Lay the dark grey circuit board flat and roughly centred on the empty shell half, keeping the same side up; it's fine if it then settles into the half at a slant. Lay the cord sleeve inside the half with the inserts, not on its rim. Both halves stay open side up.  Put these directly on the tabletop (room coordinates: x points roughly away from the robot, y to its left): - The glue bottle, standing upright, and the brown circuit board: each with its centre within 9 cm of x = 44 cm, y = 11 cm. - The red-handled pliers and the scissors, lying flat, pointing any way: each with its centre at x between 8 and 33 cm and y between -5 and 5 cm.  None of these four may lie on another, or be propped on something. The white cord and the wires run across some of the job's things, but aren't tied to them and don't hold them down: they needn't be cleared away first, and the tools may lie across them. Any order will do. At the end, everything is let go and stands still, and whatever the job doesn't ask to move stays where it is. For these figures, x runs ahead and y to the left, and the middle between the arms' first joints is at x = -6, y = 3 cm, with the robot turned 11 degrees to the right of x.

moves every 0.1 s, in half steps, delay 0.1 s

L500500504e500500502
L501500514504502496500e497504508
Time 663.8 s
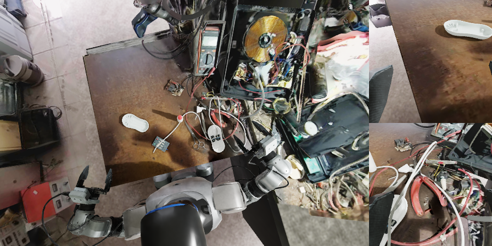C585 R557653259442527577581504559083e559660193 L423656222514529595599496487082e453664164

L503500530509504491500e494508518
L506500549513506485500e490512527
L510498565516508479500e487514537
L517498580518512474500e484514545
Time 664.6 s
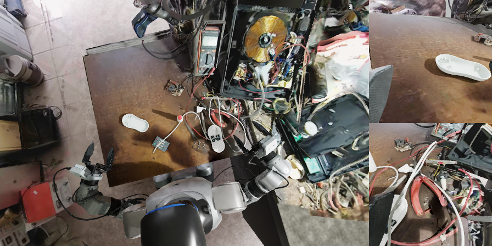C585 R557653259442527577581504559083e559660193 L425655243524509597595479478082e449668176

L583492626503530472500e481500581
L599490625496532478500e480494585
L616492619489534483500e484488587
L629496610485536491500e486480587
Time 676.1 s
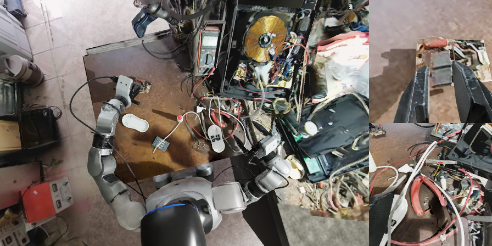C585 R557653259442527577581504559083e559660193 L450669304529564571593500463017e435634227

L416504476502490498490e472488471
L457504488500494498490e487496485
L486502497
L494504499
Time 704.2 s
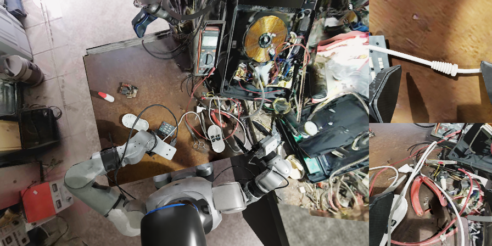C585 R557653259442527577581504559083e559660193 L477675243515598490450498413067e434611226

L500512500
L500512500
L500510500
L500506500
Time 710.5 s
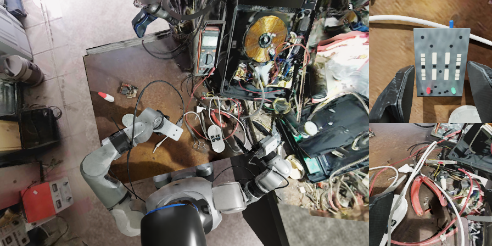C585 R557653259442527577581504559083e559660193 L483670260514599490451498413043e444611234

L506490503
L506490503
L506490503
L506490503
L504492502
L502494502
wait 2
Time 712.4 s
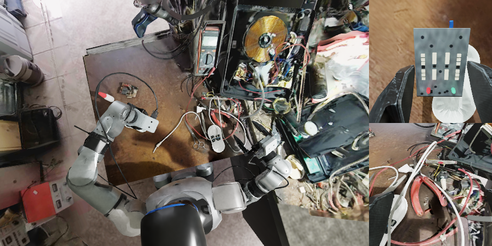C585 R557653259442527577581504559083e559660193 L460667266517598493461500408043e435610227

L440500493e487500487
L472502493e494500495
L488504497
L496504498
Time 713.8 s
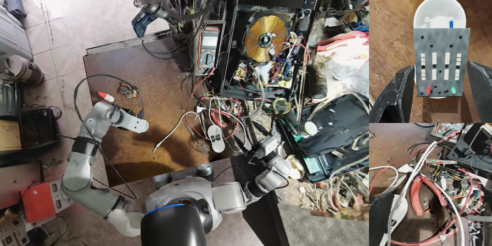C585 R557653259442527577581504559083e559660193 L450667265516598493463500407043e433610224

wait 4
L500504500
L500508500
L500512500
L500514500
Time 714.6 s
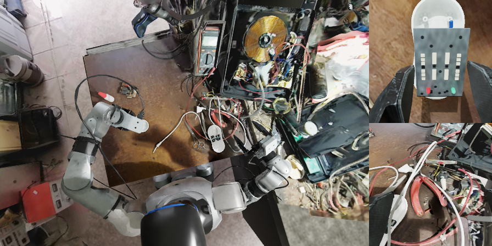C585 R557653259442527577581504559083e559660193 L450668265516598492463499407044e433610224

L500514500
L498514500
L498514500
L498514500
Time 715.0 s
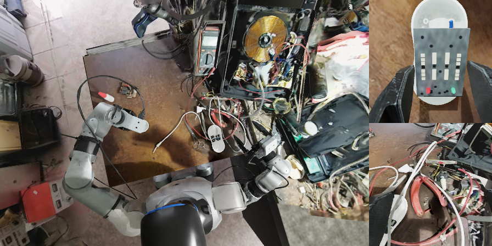C585 R557653259442527577581504559083e559660193 L450670265516598492463499407044e433611225

L498512500
L498512500
L498514500
L498514500
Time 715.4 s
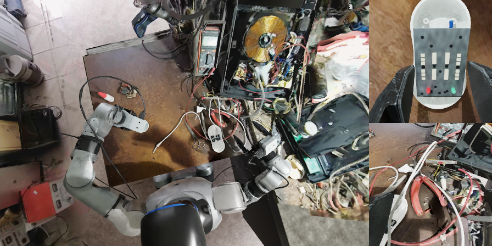C585 R557653259442527577581504559083e559660193 L450672265516598492463499407044e433612225

L498510500
L496506500
L496504500
L498504498
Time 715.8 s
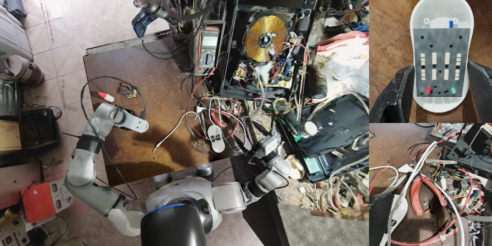C585 R557653259442527577581504559083e559660193 L450673265516598492463499407044e433612226

L498504498
L498504498
L498504498
L498504498
L498504498
L498504498
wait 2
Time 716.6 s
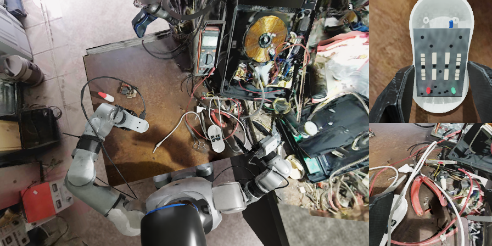C585 R557653259442527577581504559083e559660193 L450673265516598492463499407044e433612226

hold
hold
L500500498500502500514
L500500500500502500511
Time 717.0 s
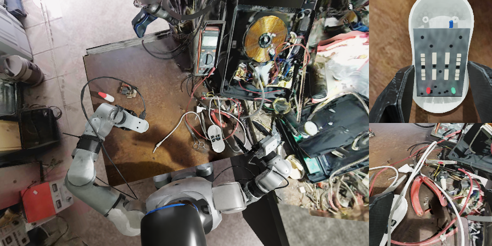C585 R557653259442527577581504559083e559660193 L450673265516598492463499407045e433612226

L500500500500500500507
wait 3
L496488502
L496476502
L494466503
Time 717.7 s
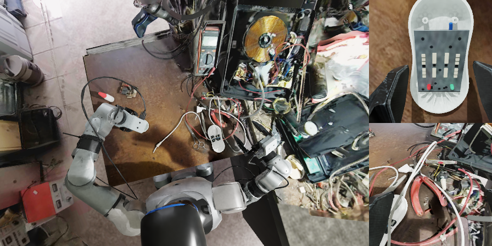C585 R557653259442527577581504559083e559660193 L450673265516598492462499407054e433612226

L494460503
L497460506
L497460506
L500472504
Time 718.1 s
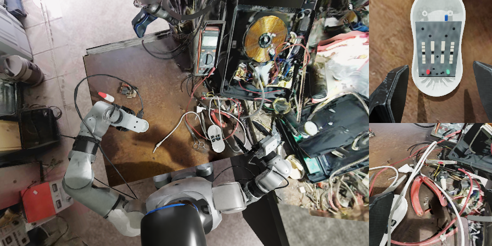C585 R557653259442527577581504559083e559660193 L448667265514599492462498407054e433610225

L502484504
L502492502
L502492502
L502494502
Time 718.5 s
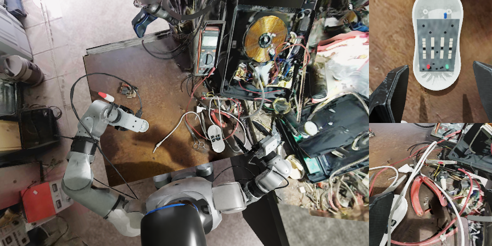C585 R557653259442527577581504559083e559660193 L448665266515599492462498407054e433609225

L502494502
L504494502
L504494502
L504494502
L504494502
L504494502
L504494502
L504494502
L502494502
L502496502
hold
L486494495e496498496
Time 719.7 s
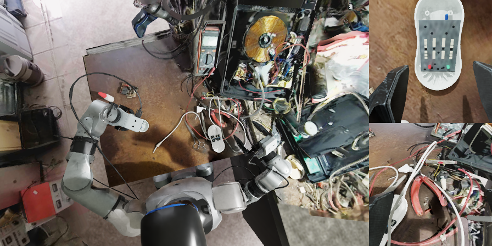C585 R557653259442527577581504559083e559660193 L449665266516599493463499407054e433609225

L456480480e486490479
L419466459498500502500e474482457
L395462434e467480441
L395466418e466484433
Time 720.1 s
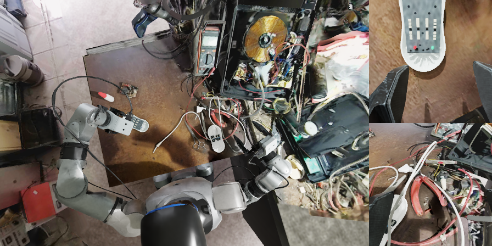C585 R557653259442527577581504559083e559660193 L442661263516599494463500407054e431607221

L413474418498502500500e472490437
L443488439e482496456
L475500466e494500481
L493506487
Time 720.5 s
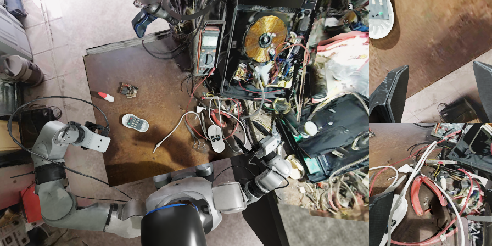C585 R557653259442527577581504559083e559660193 L425655250516599494464500407054e425605209

L497504494
L498504496
L498504498
L498504498
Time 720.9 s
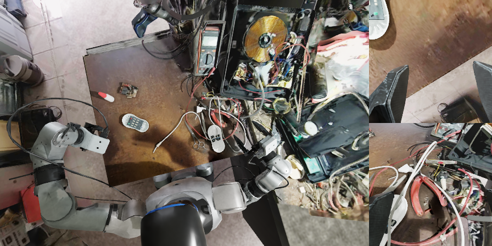C585 R557653259442527577581504559083e559660193 L425655249515599493463500407054e425605209

L498504498
L498504498
L498504498
L498504498
L500504498
L500504498
L500504498
L500504498
R491504507493496493460 L500504498
R483510514485494487460 L500504498
R476514518480492480468 L500504498
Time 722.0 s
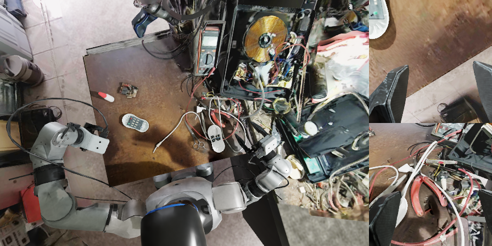C585 R556653259442530576580503560060e560659193 L425655249516599493463500407054e425605209

R481514512485494487487e532474497
R481514512483494486495e534470501
R477514514483492488500
R472514520481490484500
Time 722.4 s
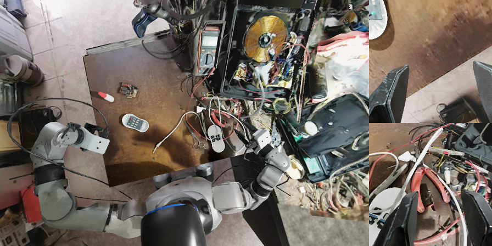C585 R554655262443544570578501563037e566655194 L425655249515599493463499407054e425605209

R481512514485494489500
R483512513483496486500
R483514514481496486500
R478514518480492482500
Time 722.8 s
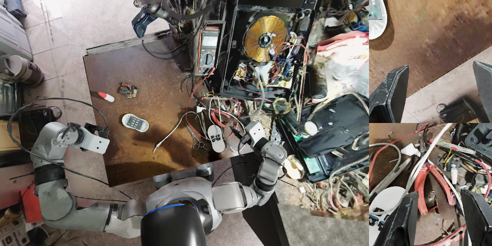C585 R550657264444555562574501567037e571652199 L425655249515599493463499407054e425605209

R485514513483496486500
R485514513485496489500
R483514514487494487500
R480514518485492485500e518466546
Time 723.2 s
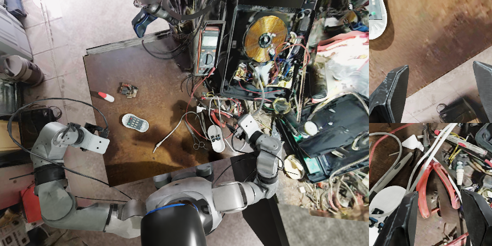C585 R546659267447566553571501570037e575647207 L425655249515599493463499407054e425605209

R480516518483492486500e514464545
R489510511489496493500
R489510511490496495500
R489508513493496491500
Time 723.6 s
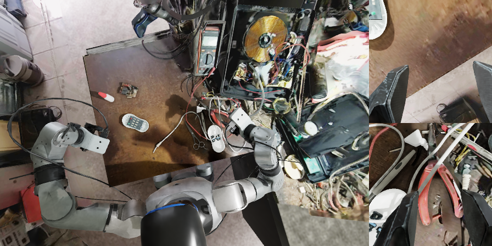C585 R543661269449574545567501574037e577642215 L425655249515599493463499407054e425605209

R486508517493494489500
R489508515493496491500
R491508513493496491500
R493506513493496491500e502474526
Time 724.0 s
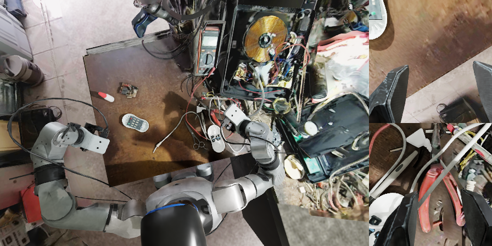C585 R540663271451578539563501577037e577640220 L425655249515599493463499407054e425605209

R495504514495498493500e502472522
R495502512
R493498511498498498500
R495496514498498496500
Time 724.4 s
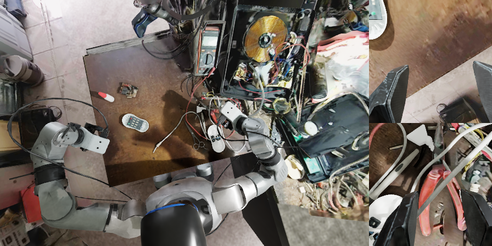C585 R538665272454582534562502579037e577637223 L425655249515599493463499407054e425605209

R495498514499498494500
R497500514498500496500
R497498514498498496500
R497498514498498496500e501474514
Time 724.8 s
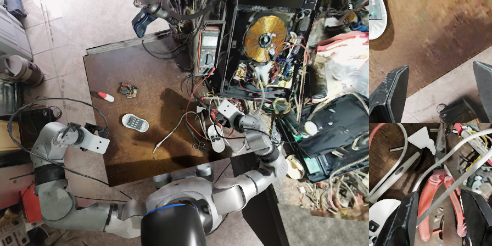C585 R537665273455584531559502580037e576635226 L425655249515599493463499407054e425605209

R497498514498498496500e501472514
R493496513498498496500
R491496515
R495496516500498496500
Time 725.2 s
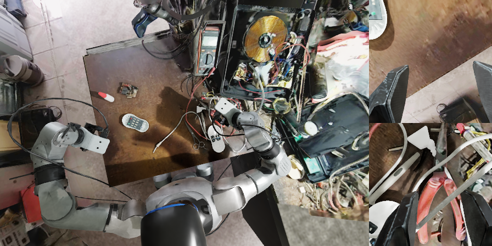C585 R535666274457586528557502582037e576632229 L425655249515599493463499407054e425605209

R497498514498500496500
R497496514
R501494512e499480506
R503494510e502482502
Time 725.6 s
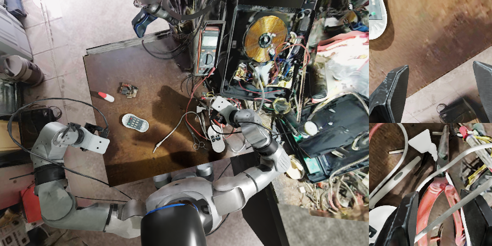C585 R534667275459587526556502583037e575631231 L425655249515599493463499407054e425605209

R499490510
R497490510
R499488510
R501488510
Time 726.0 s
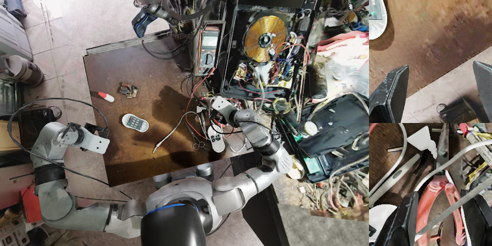C585 R535667275459588525556503583037e575629231 L425655249515599493463499407054e425605209

R501488512
R501488512
R501486512
R501486512
R501486512
R501486514
R501486514
R501488512
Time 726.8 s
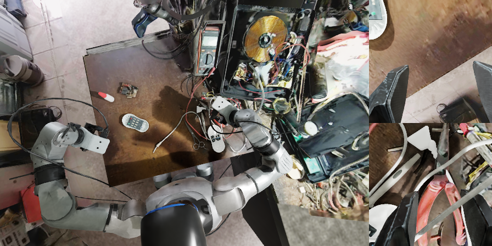C585 R535667275459588525556503583037e575629231 L425655249515599493463499407054e425605209

R501490510
R501490510
R501490510
R501490510
R501490508
R501490508
R499492508
R501494506
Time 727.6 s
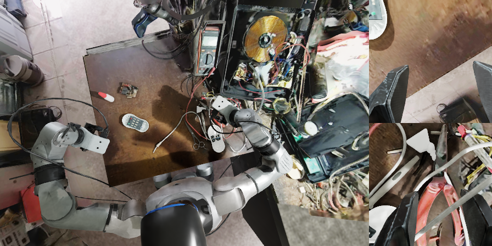C585 R534667275458587526556503583037e575629231 L425655249515599493463499407054e425605209

R501494506
R501494506
R501494506
R499494506
R501494506
R502496504
R502496504
R502496504
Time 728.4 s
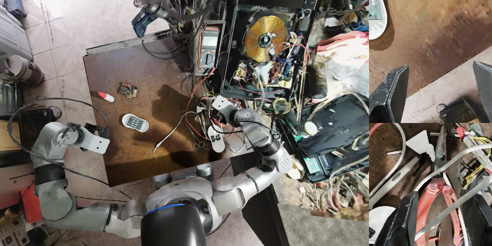C585 R534666276458587526557502582037e575629231 L425655249515599493463499407054e425605209

R500496504
R500496504
R495504508502500498500
R491512511
R489520509
R493522509
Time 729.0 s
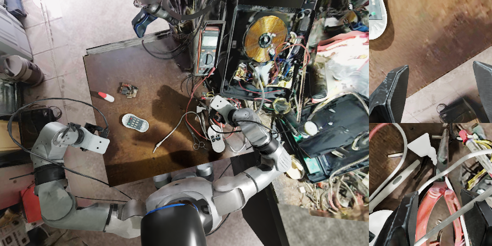C585 R533668276458587526556502583037e575630232 L425655249515599493463499407054e425605209

R493518511
R493512511e497496506
R493512511e498494504
R491510507
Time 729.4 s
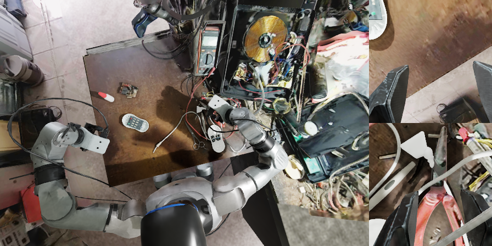C585 R532671277460588527557501582037e574631233 L425655249515599493463499407054e425605209

R489510507
R491510507
R491508507
R491506507
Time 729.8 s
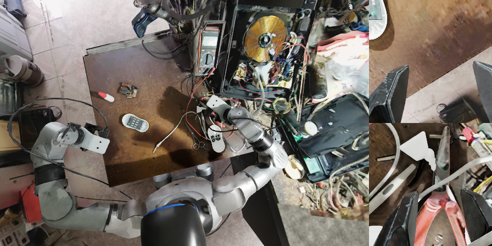C585 R531673277459588526556502583037e573632233 L425655249515599493463499407054e425605209

R493506509
R495506510
R495506510
R493506509
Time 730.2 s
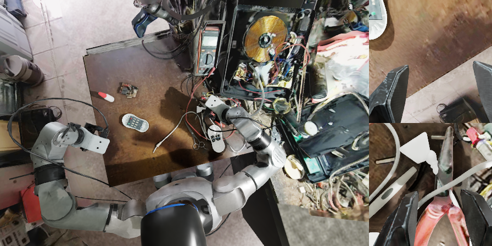C585 R530675278459588525556503583037e573633234 L425655249515599493463499407054e425605209

R493506509
R495502510
R495502510
R495502510
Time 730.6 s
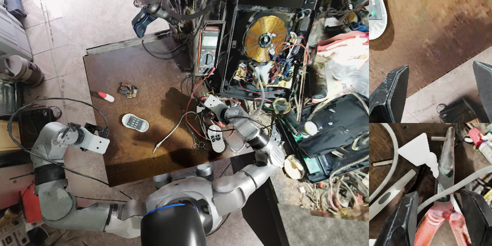C585 R529677278459588525556503583037e572634234 L425655249515599493463499407054e425605209

R493504509e498496504
R495502508
R496500504
R498498504
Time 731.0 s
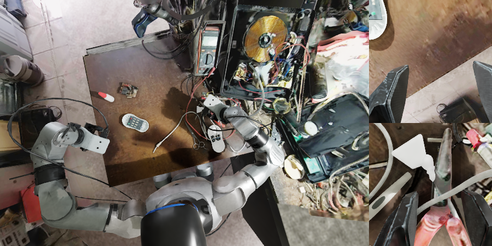C585 R529678279460588526557501582037e572634235 L425655249515599493463499407054e425605209

R500496504
R500496504
R500496504
R500496504
R500496504
R500496504
R500496504
R500496504
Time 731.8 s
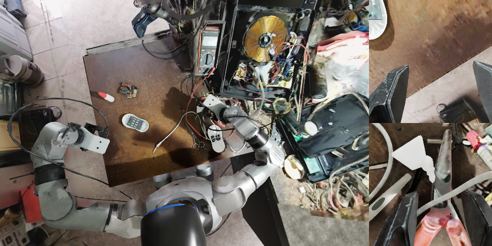C585 R529678279459587527557501582037e572633235 L425655249515599493463499407054e425605209

hold
hold
hold
hold
R500500500500498500464
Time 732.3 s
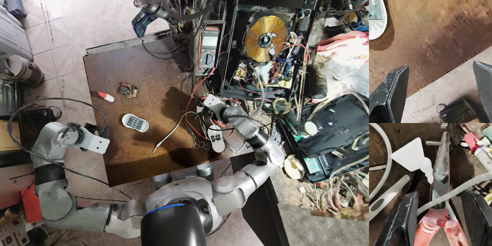C585 R529677280459587527557501582037e572633235 L425655249515599493463499407054e425605209

R500500500500498500464
R498500500500498500478
R498500498500500500484
R500500498500500500484
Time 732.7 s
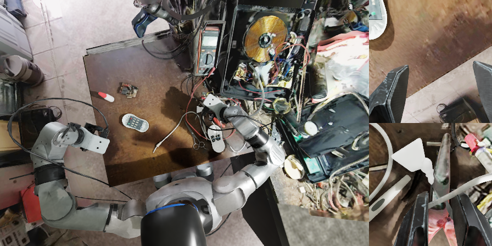C585 R529677280459587527556501583018e572633235 L425655249515599493463499407054e425605209

R500500498500500502484
R498490498
R496478500
R496466500
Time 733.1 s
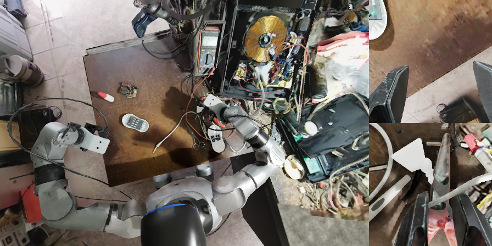C585 R529677280459587527556501583018e572633235 L425655249515599493463499407054e425605209

R494460499
R496462498
R494464497
R494464499
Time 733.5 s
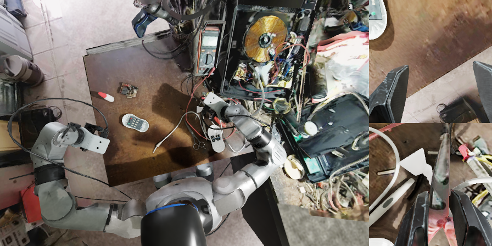C585 R528671280459587527556501583018e572630236 L425655249515599493463499407054e425605209

R494464499e499470508
R496464498e499466506
R496468496
R494484495
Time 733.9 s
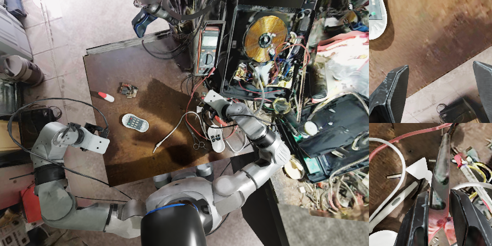C585 R527664280459587528556500583018e572626238 L425655249515599493463499407054e425605209

R498494498
hold
hold
hold
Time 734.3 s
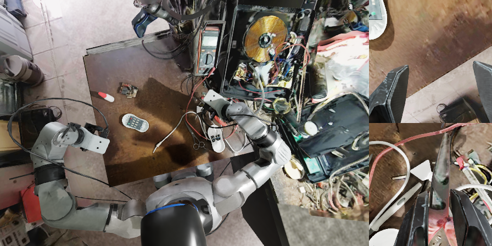C585 R527663280459587527556501583018e571624238 L425655249515599493463499407054e425605209

hold
R492502501498500502490e495502506
R467508505495496508490e484510517
R433518508491492515490e469522533
R397528509488488521490e452528548
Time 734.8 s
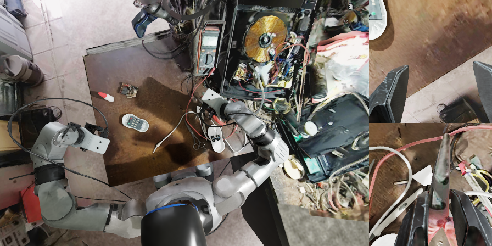C585 R523663281456586525555503584018e569625241 L425655249515599493463499407054e425605209

R369532504486484521490e431528558
R350532496487478515490e412520562
R339532483489474507490e394508561
R347532478496474496490e387492552
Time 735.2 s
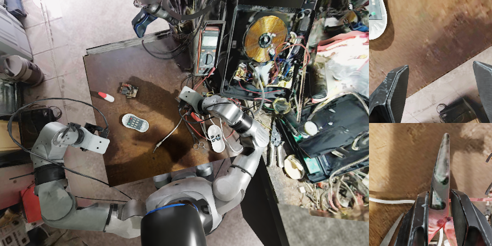C585 R499667282444582514544514589018e556629250 L425655249515599493463499407054e425605209

R358532469503474488490e384482540
R382528473512478483490e389474524
R406524473516480481490e403472511
R433520482516486483490e423476503
